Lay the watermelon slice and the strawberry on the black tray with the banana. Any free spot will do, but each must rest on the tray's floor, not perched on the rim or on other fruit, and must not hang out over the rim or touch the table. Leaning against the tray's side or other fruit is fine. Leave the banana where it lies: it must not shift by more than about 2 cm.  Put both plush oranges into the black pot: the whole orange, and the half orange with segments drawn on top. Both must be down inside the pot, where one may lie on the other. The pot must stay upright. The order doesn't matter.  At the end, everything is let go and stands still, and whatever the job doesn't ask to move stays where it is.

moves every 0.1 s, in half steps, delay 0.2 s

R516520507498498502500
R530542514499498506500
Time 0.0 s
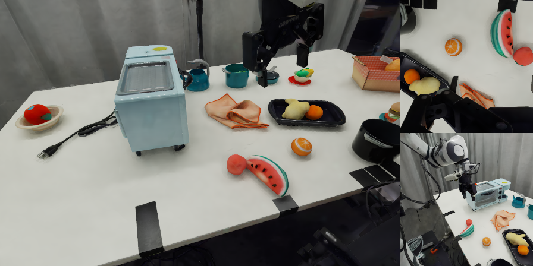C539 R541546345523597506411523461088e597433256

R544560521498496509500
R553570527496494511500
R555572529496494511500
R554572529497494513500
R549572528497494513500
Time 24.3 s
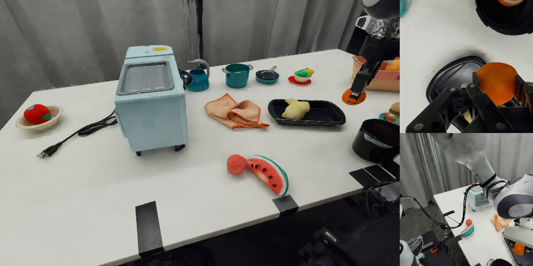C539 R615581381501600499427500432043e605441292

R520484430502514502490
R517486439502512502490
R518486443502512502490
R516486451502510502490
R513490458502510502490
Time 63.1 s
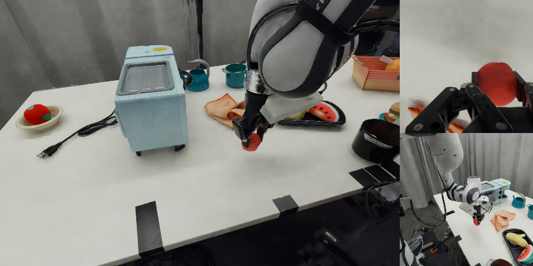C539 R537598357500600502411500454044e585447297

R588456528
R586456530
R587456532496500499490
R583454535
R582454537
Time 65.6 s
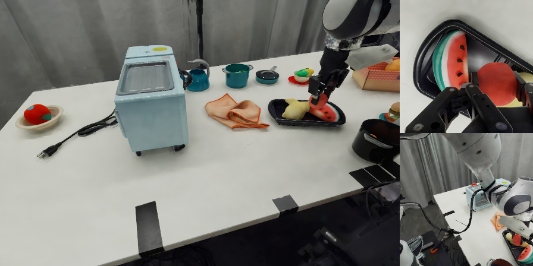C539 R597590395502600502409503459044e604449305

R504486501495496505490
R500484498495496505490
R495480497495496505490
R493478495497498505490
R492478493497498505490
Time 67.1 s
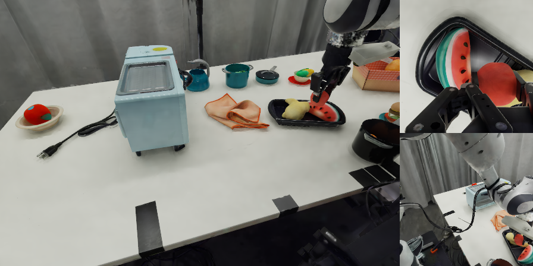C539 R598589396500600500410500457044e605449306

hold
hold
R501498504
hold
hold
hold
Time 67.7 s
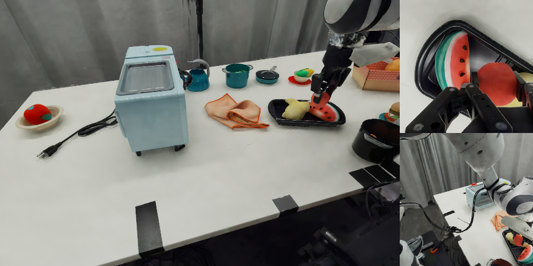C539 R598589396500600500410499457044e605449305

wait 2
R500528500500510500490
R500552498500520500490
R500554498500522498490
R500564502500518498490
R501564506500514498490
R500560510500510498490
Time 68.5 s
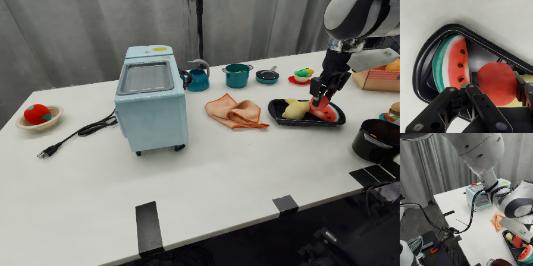C539 R598593394499600500407499462044e605450307

R500552510499508496490
R501546512499508496490
R501540514499506496490
R501536516499506496490
R501532516499504496490
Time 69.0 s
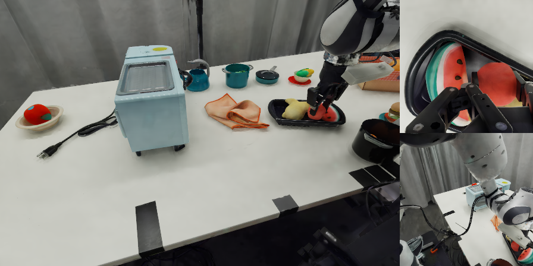C539 R598601393498600500406498466044e605454311

R502532518499504496490
R501532516499504496490
R503532514499504496490
R503532514499504496490
R503528514499504496517
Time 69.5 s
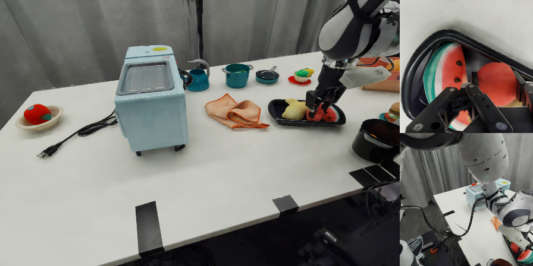C539 R598603394498600500406498466044e605455312

R503524514499504496517
R503520514499504496517
R503518514499504496510
R501516514
R501512512
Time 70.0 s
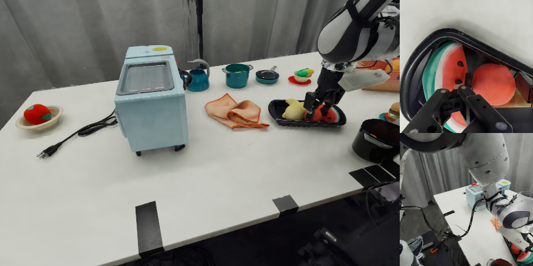C539 R598605394498600500406498467060e605456314

R502506508
R503502503
R504500499
R503498497
R501496496
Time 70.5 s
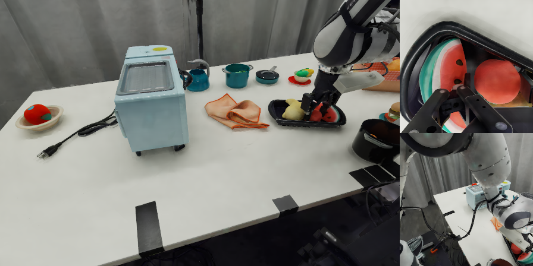C539 R598607396499600500405499468061e605458316

R501496496
R501496496
R501496496
R501496496
R501496496
R501496496
R501496496
R501496496
R501496496
R501496496
R499496496
R499496496
R499498496
R499498496
R499498496
R499498496
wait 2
R498476500
R498452500
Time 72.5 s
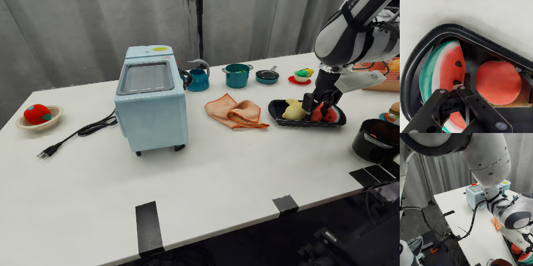C539 R599607395500600500405500468061e605458315

R498428500
R498414500
R497408497502500500527
R495410495500500500527
R494414493500500502524
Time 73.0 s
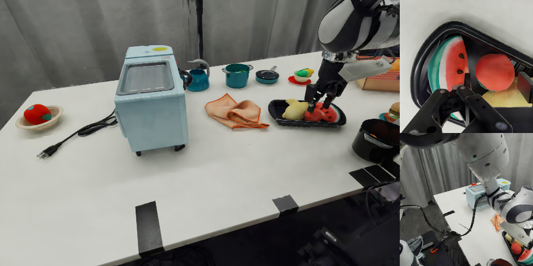C539 R599598396500600499405500468062e605453310

R493418495500500502515
R493444497501500504506
R491470498
R491492498
R489504498
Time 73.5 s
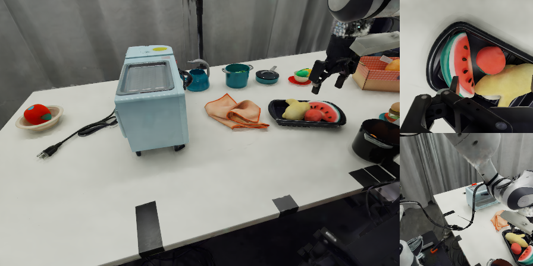C539 R600582396502600500405502467088e604447301

R490506500
R491504504
R493502506
R495502507
R497502507
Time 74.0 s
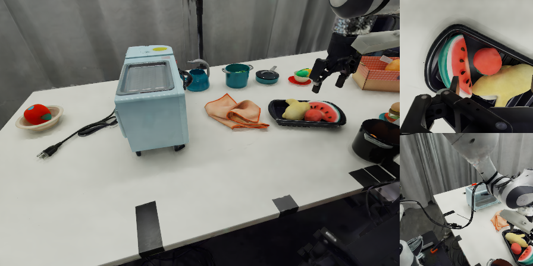C539 R599582395500600499405500468088e604446300

R500502508
R500502508
R500502508
R500502508
R499502506
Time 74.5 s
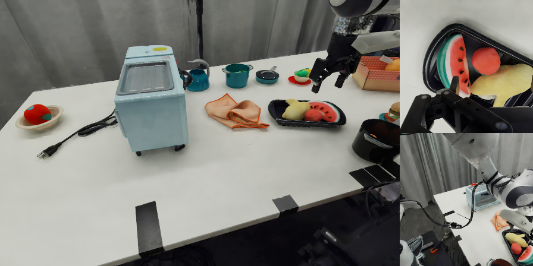C539 R598581395500600499405499467088e604446300

R499504506
R499504504
R501504504
hold
hold
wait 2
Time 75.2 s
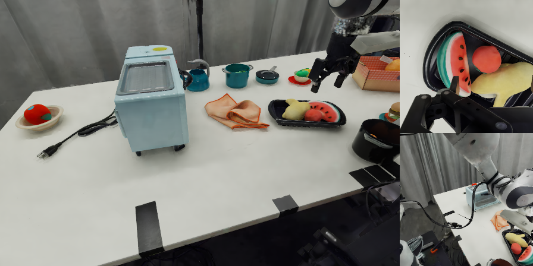C539 R598582395499600500405499467088e604446301

hold
hold
hold
hold
hold
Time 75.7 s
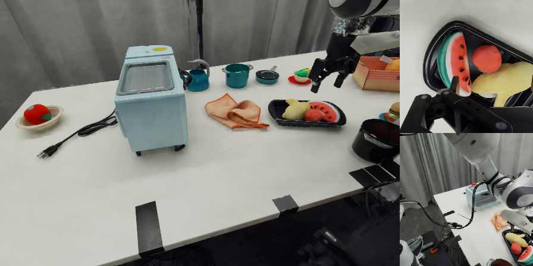C539 R598582396499600500405499468088e604446301

hold
hold
hold
hold
hold
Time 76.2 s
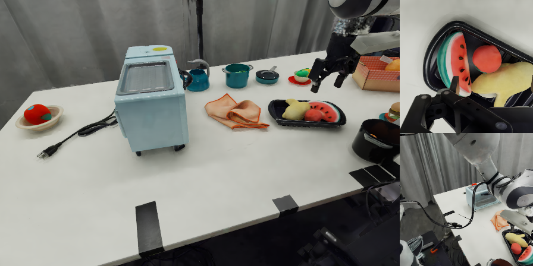C539 R598582396499600500405499468088e604446301

hold
hold
hold
hold
hold
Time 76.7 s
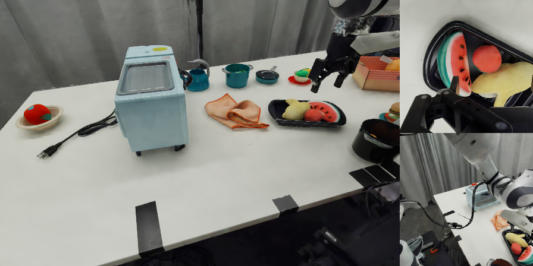C539 R598582396499600500405499468088e604446301

done
